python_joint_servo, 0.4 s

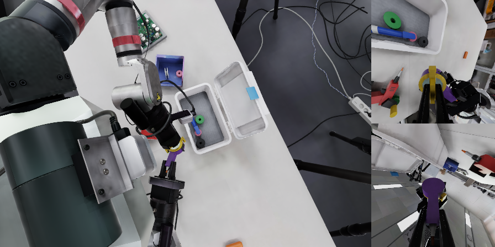R joints -20 -45 91 -86 -49 -58 31, 119 -21 170, 53 85 1, -76 48 -43, 20. L joints -62 59 -97 -132 9 40 -35, 160 43 165, 13 -55 -83, 11 -82 56, 8. Camera 182 -23 918, 6 14 -99, 91 -40 0
right.servo_j([-0.356, -0.780, 1.588, -1.508, -0.849, -1.016, 0.547])
right.gripper.move(0.020)
left.servo_j([-1.077, 1.027, -1.697, -2.309, 0.155, 0.694, -0.603])
left.gripper.move(0.008)

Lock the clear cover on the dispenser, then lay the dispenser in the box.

right.servo_j([-0.355, -0.780, 1.588, -1.507, -0.850, -1.015, 0.547])
right.gripper.move(0.000)
left.servo_j([-1.089, 1.019, -1.713, -2.302, 0.140, 0.692, -0.556])
left.gripper.move(0.000)
